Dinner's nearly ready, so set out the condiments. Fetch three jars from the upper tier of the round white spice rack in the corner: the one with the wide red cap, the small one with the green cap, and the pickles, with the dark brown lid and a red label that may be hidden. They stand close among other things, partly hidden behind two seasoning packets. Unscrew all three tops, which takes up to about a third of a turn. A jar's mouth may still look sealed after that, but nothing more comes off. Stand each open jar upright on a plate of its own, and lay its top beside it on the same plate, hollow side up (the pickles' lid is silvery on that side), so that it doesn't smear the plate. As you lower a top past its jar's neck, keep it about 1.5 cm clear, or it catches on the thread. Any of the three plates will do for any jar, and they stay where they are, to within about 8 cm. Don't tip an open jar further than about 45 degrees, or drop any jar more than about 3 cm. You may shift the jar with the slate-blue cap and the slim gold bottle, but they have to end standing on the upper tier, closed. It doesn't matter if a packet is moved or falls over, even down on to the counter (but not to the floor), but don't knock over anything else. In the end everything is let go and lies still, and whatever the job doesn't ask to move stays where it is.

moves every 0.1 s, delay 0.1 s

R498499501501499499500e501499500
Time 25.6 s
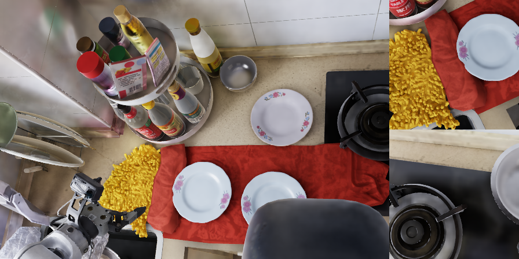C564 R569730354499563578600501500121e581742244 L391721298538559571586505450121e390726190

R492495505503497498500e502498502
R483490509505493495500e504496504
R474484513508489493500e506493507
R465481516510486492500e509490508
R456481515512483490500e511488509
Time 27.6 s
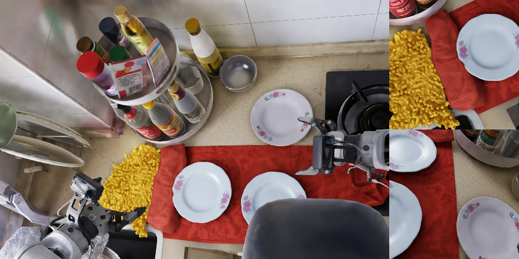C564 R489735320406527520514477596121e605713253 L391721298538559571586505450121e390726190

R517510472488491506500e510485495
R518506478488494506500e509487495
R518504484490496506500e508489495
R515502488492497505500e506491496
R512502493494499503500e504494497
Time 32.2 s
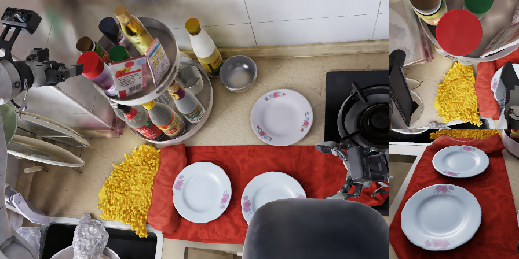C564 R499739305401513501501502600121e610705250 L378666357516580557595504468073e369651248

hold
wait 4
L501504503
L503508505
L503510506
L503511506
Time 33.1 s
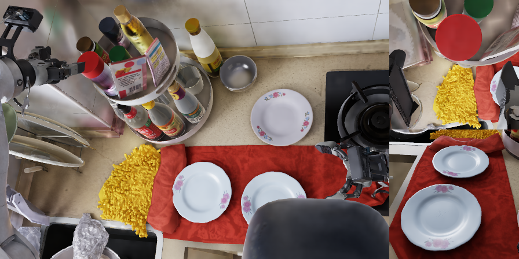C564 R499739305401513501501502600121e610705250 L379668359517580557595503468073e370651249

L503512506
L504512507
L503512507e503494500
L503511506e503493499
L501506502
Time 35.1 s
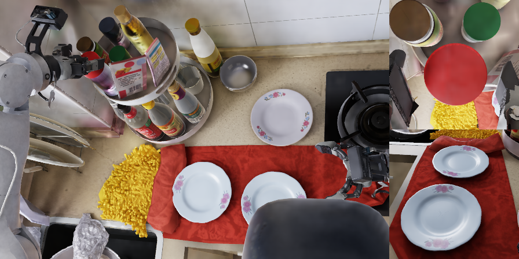C564 R499739305401513501501502600121e610705250 L383680367516580557595503469073e372649252

L501504502
L500504502
L500504502
L500504502
L501503501500501500460
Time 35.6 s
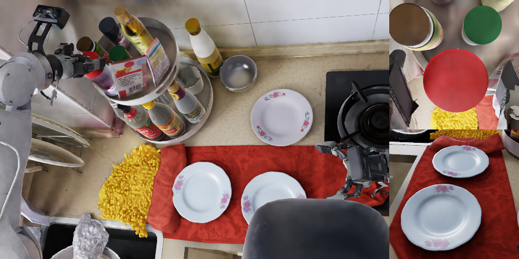C564 R499739305401513501501502600121e610705250 L383681368516580557595503469073e372649253

L500502501500501500460
L500501501500500500460
L500501500500500500460
L500501500500500500460
L500501500500500500460
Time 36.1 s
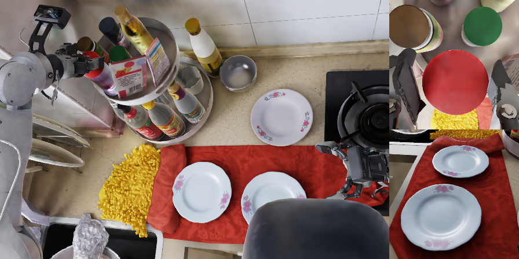C564 R499739305401513501501502600121e610705250 L383682368517580557595503468059e373648253

L503488497501502502490e501496497
L510456490504505506490e505486492
L518414480509508511490e510473484
L521387467513510515490e513465475
L518386456514509517490e514466469
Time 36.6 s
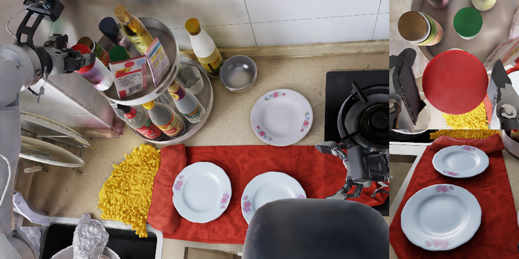C564 R499739305401513501501502600121e610705250 L387661362512579560591516461058e375643249

L512404454512505515490e512473469
L507438466508502510490e508483478
L503472485504501504490e504493490
L500492496
L500497499
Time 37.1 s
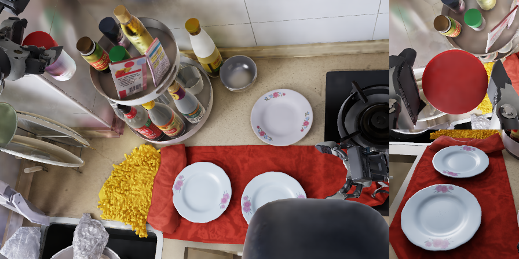C564 R499739305401513501501502600121e610705250 L392629346503572569583537458058e379632239

L500497499
L500497499
L500497499
hold
hold
hold
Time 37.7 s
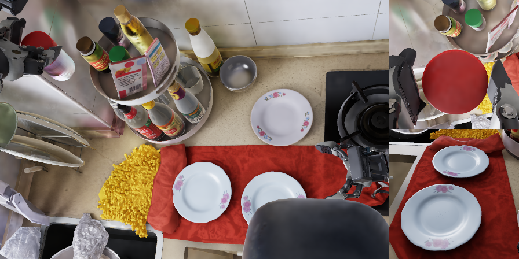C564 R499739305401513501501502600121e610705250 L391629346503572570583537458058e379632239

hold
L513502502501504500490e500499499
L544510505501513500490e503496497
L579524504500522500490e506492495
L599538496498526498490e508490493
L598547484495526495490e508490492
L579545477494521494490e507492492
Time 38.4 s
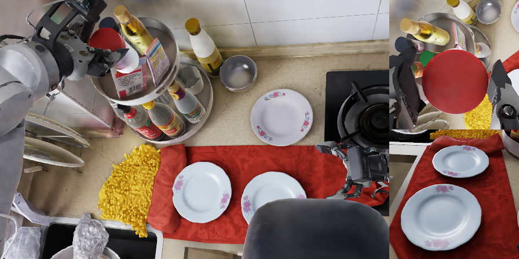C564 R499739305401513501501502600121e610705250 L426639345529570565567534434058e381629237

L548531482495512496490e504495494
L518514492498504498490e502498498
L502504499
hold
hold
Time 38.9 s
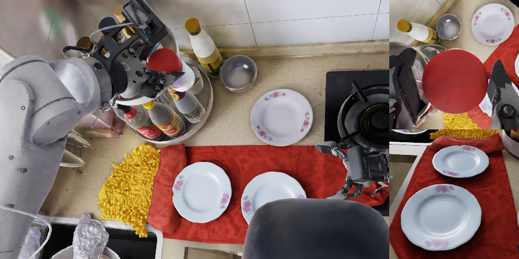C564 R499739305401513501501502600121e610705250 L444649339542571556557527422058e383627235

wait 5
L502504502500501501490e502499503
L508515507500503503490e504498508
L517533512500507506490e507497516
L526550514499511508490e509497524
L534564511498515509490e512499530
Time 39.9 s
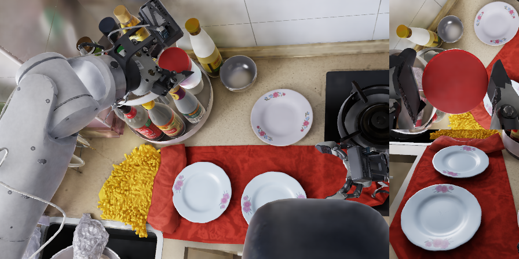C564 R499739305401513501501502600121e610705250 L448657343542572555550532419058e385627239

L541577503496519509490e513501535
L546587490494523508490e514504538
L548593475491526506490e515508540
L548593459489527503490e515511540
L544587445487528501490e515514539
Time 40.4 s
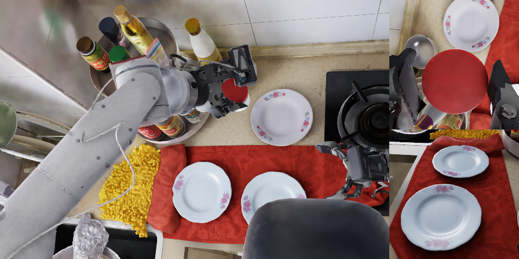C564 R499739305401513501501502600121e610705250 L470697338550581531511530405058e392629257

L538578435485527500490e514517536
L530564433484524498490e513518532
L523549436485520497490e511517526
L515535449489515498490e508514519
L508520468493509499490e505509512
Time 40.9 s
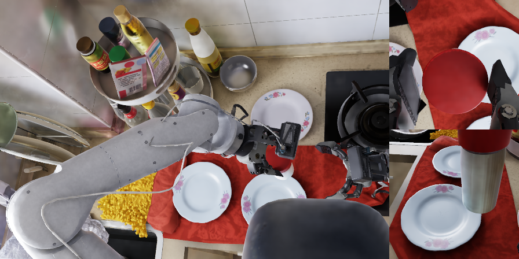C564 R499739305401513501501502600121e610705250 L486729307557581489470508405058e398636272

L503508486496504500490e503504505
L501502496
hold
hold
hold
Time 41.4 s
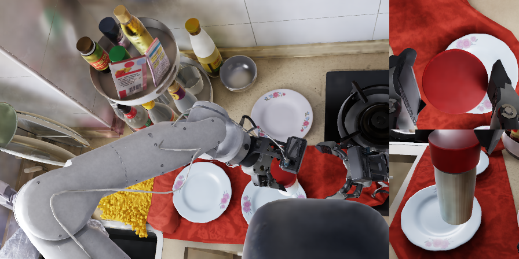C564 R499739305401513501501502600121e610705250 L487733302556580482465503406058e399638274

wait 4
R491509499500500500475
R483518499500500500475
R476520496500499500464
R476515497500499500477
R478510497499499500487
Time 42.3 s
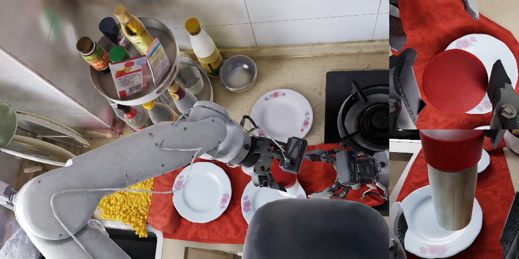C564 R492744305401513501501502600084e607708253 L487733302556580481465503407058e399638275

R483509498
R490506498
R491504499
R490502499
R490501498
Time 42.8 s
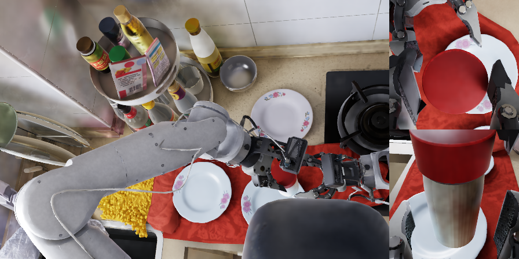C564 R486747305401514501501502600077e603711257 L487733302556580481465503407058e399638275

R491501498e496498506
R492501498e496498506
R492500499
R492500500
R495501500500500500460
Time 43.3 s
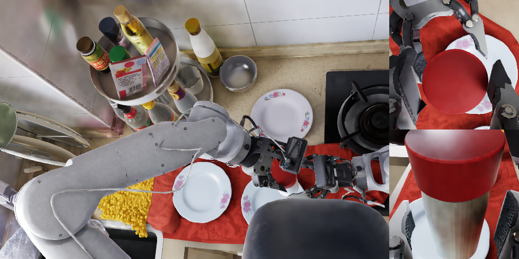C564 R482747304401513500501502600077e601711259 L487733302556580481465503407058e399638275

R498501500500500500460
R499501500500500500460
R499501500500500500460
R499501500500500500460
R499501500500500500460
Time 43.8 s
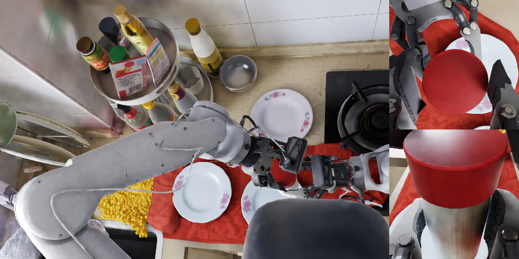C564 R481747305401513500501502600057e600711259 L487733302556581482465503407058e399638275

R499501502500504499490 L500500501500497500490
R499501504500507499490 L500500503500494499490
R499499505500512500490 L500499505500489499490
R499499508500517501490 L499498508500485500490
R499498508500518501490 L498498508500484500490
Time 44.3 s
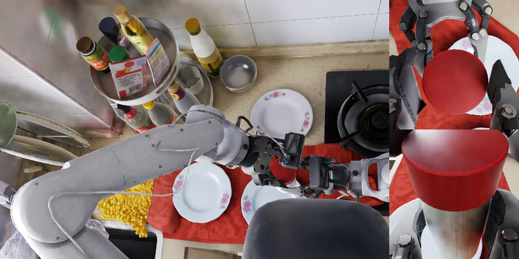C564 R480748307402514515515501599057e602712257 L487733305558581489477504403058e398637273

R499499507499518500490 L498498508500485500490
R499499507499518500490 L497498508499485500490
R499500507499518501490 L497499508500484500490
R498500507499518501490 L497499509500484500490
R498501507499518500490 L496498508499485500490
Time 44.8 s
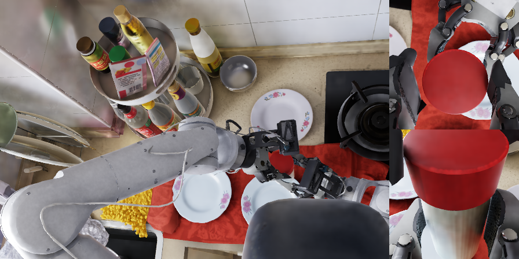C564 R480747312413513548548502587057e603716252 L487733311559580507507504400058e397634269

R498500507500518500490 L496497508500485500490
R498501507499518500490 L496496508500485500490
R496498505500514501490 L496499506500487500490
R495494504501511502490 L495501505500489501490
R496498502500506502490 L496497502499494501490
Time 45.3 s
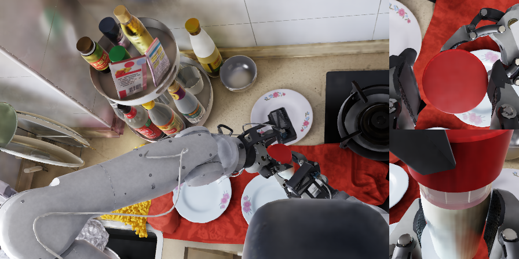C564 R481749316433515573574501568056e598723252 L486731316556580523533504406058e396632266

R496503499 L497492499
R498505502 L499488500
R499506504 L499487500
R498503506501500500490 L497489501498499498490
R498501509 L496490501495498495490
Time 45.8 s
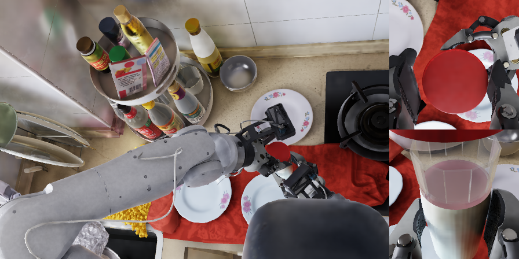C564 R480752317435515575576502565056e595727252 L485726316555580523536502407058e395630263

R498499510501501501490 L492491502491495492490
R499497512 L490492502487493490490
R498496511501502501490 L490492503486492489490
R498497511 L490493502486492488490
R498497511 L489494501486493488490
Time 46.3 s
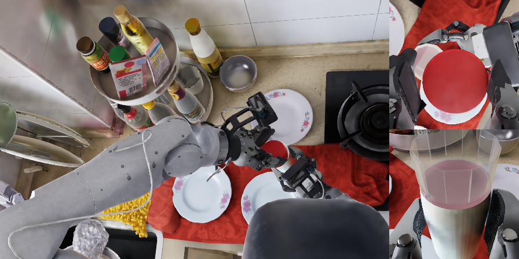C564 R480754322437515576577502563056e593727254 L483720316567573513542476412058e388635261

R499497511501501501490 L489494502486493489490
R498495510 L490494502486492489490
R498495509502501501490 L490494501486493488490
R499495507 L489494500486493488490
R499495505 L489495501485493489490
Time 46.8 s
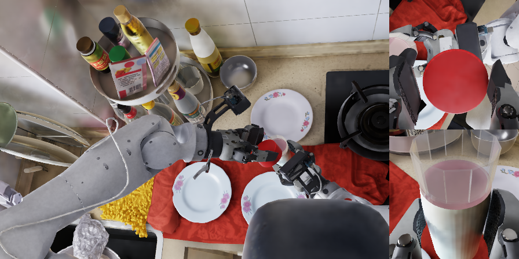C564 R480755326439515578579502562056e591728255 L479715316581558504543446428058e380642260

R498495504 L490494501485493489490
R498495504 L490494501486493489490
R499494504 L490494500486493488490
R499494504501501501490 L490495500485493488490
R499494504 L490495500485493489490
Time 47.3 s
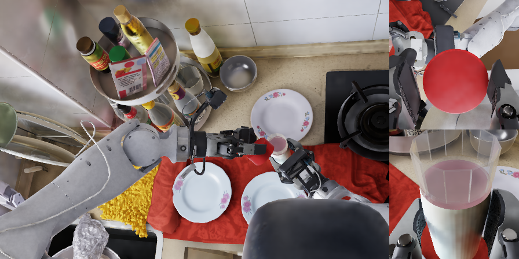C564 R479756327439515578579502561056e590728255 L474710316592540502535421451058e375649257

R499495504 L491494500486494489490
R499496504 L491494500486494489490
R499495504 L491496500487494489490
R499495503 L494499499491496493490
R499495503 L495499498492496494490
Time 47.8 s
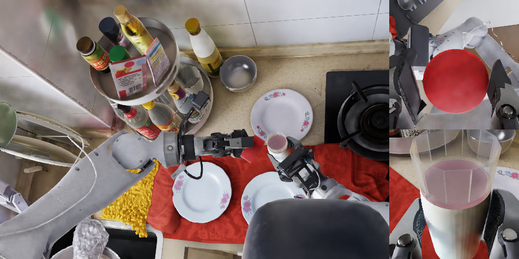C564 R479756329440515578579502561056e590729256 L470706317598521505522406475058e370655254

R499494503 L495497498490496493490
R498494503 L494496498490496492490
R499494503 L495497498492497493490
R499494503 L496498497492497494490
R499494503 L496498498492497495490
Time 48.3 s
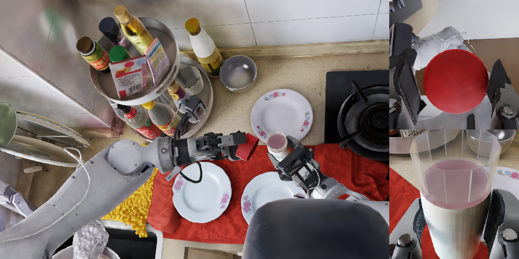C564 R479756329440515578579502561056e589729256 L468704318599510510511401491058e367660251

R499494503 L496497498494498495490
R499493503 L498498498496499496490
R499493503 L498500497496499497490
R499496502501501501490 L498500497495499496490
R499498501 L498498498495498496490
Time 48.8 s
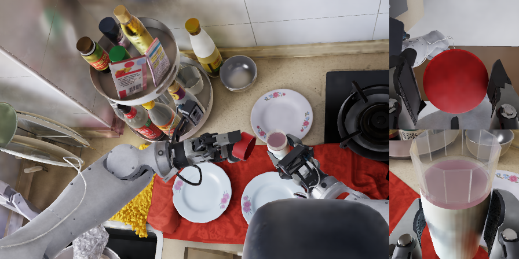C564 R479755330440514578579502561056e589729256 L466702318599503513503400500058e365663249

R500500501 L498499498494498496490
L497498498495498496490
R500501501 L497498497495499496490
R500501501 L498497498495499496490
R500500502 L498498498495498496490
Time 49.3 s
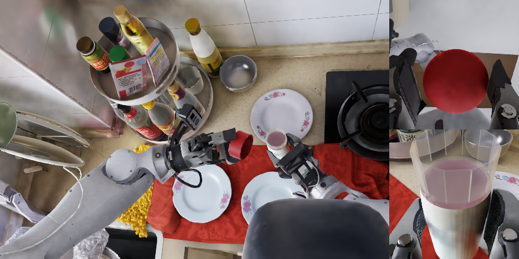C564 R479755330440514579580502560056e589729256 L465701318598498517496401509058e363667246

L498498498495498496490
R500500502 L498498498495498495490
L499499498497499497490
L500500498
L500500498
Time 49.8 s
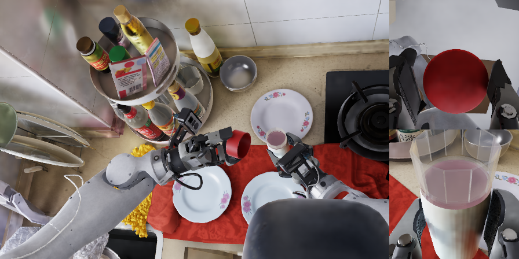C564 R479755331440514579580502560056e589729256 L464700318597493521490402516058e362670243

L500501498
L501502497
L501502497
L500501498
hold
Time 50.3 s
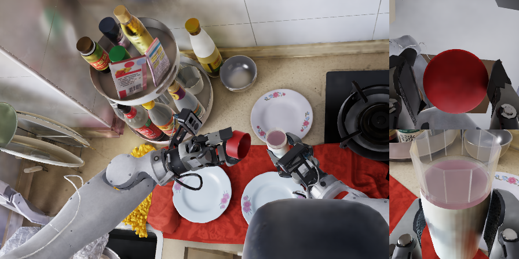C564 R479755331440514579580502560056e588729256 L464700317598493521490402516058e362671242

hold
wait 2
R499501511500502500490
R498501521500503500490
R498500531500504500490
R497501535500505500490
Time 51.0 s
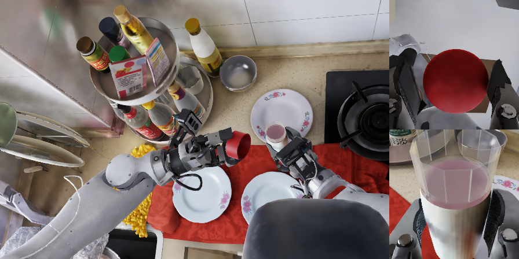C564 R479756337442514581582503558056e586729258 L464700317598493521490402516058e362671242

R497501532500505499490
R496501531500504500490
R497500533500504500490
R498500531500505500490
R498500519
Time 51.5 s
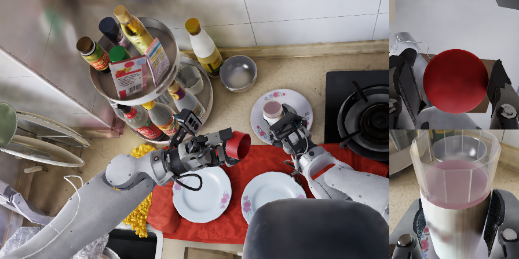C564 R478756354449514585586502551056e577730263 L464700317598493521490402516058e362671242

R497505513
R499509513500501500490
R500510512500502499490
R499507507
R499508502
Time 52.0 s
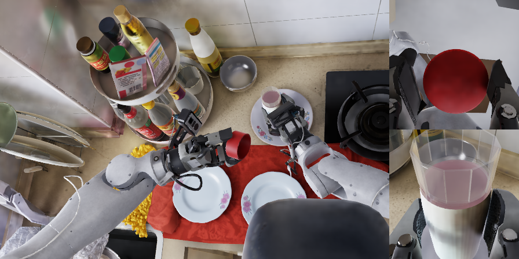C564 R478759361452514587588502548056e571730265 L464700317598493521490402516058e362671242

R500509500
R500511499
R499510498
R499507498
R499507498
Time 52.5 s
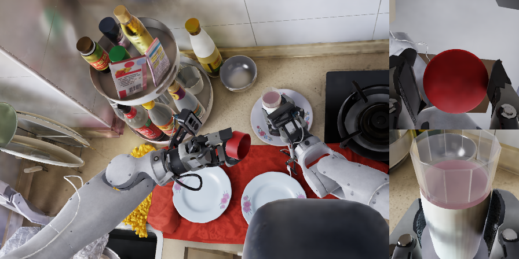C564 R478762362452514587588502548056e570731265 L464700317598493521490402516058e362671242

R499509498
R499508498500500500516
R499505498500500500516
R499503498500500500514
R501505498
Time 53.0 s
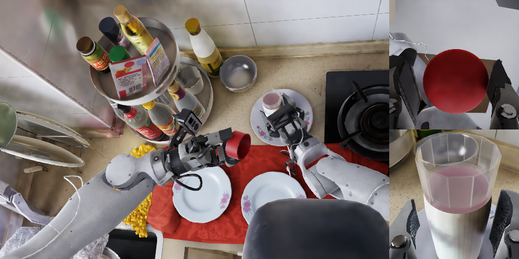C564 R477763361452512587588502548070e569732265 L464700317598493521490402516058e362671242

R501506499
R501505499
R501503499
R500502499
hold
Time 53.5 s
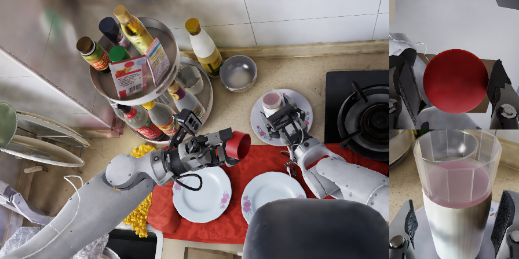C564 R477764361452513587588502548071e569732264 L464700317598493521490402516058e362671242

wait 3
R507498489
R513495478
R515491471500499501500
R514487469501498503500
R512487472502498503500
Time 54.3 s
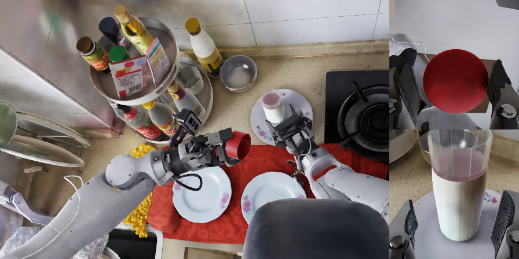C564 R482761352451512587587503549071e577732261 L464700317598493521490402516058e362671242

R504476471505494507500
R497463468508491512500
R495458467509490514500
R495458468509490514500
R495457468509490513500
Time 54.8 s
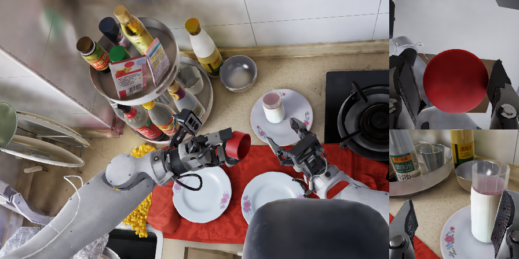C564 R481745336440492579578511561071e587732254 L464700317598493521490402516058e362671242

R495457469509490513500
R494458470509490514500
R494459471509490514500
R493460472509490514500
R493460474509490514500
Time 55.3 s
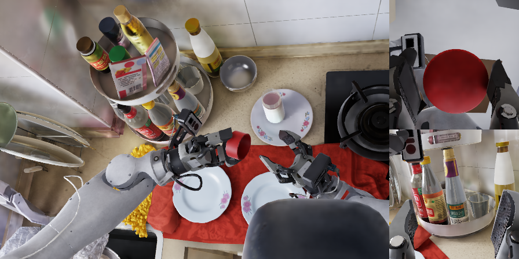C564 R477724321432463563562516577071e590732252 L464700317598493521490402516058e362671242

R492461475509490514500
R492461476510490514500
R493468481508492511500
R495476487506495508500
R498486494503497504500
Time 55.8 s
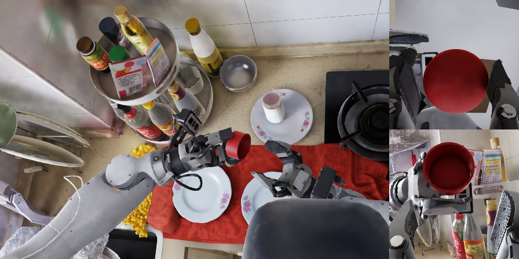C564 R473707309433440544545515588071e586733254 L464700317598493521490402516058e362671242

R499495499
R500498501
R500498501
R500498501
R500498501
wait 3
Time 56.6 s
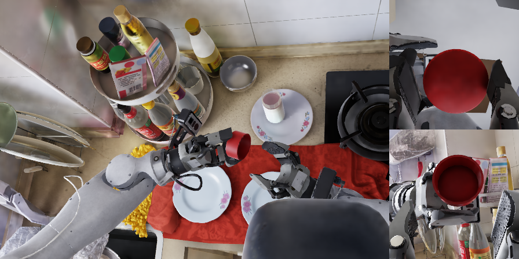C564 R473704308434438542543515589071e585733255 L464700317598493521490402516058e362671242

hold
R495495504
R490490507
R486485509
R484483510
R486484509
R488486508
